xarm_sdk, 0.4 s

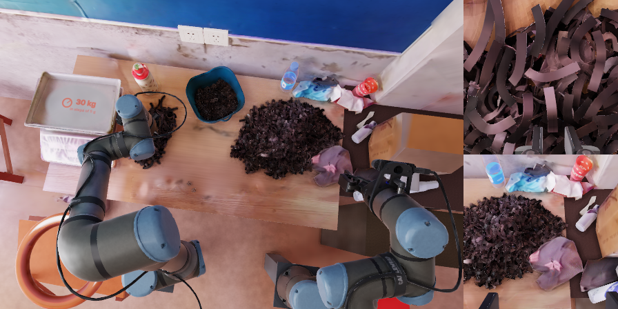R 372 -329 425, 49 -1 -87, -1 -100 0, 87. L 503 353 55, 0 0 -100, 94 -35 0, 22. Camera 210 3 1254, 21 3 -98, 13 -99 0
right.set_servo_cartesian([372.3, -329.2, 424.7, 179.7, -29.2, -0.2])
right.set_gripper_position(848)
left.set_servo_cartesian([503.1, 352.6, 54.9, 179.8, 0.2, 69.8])
left.set_gripper_position(213)

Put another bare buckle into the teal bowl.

right.set_gripper_position(849)
left.set_servo_cartesian([488.5, 338.9, 67.7, 179.8, 0.1, 69.0])
left.set_gripper_position(214)
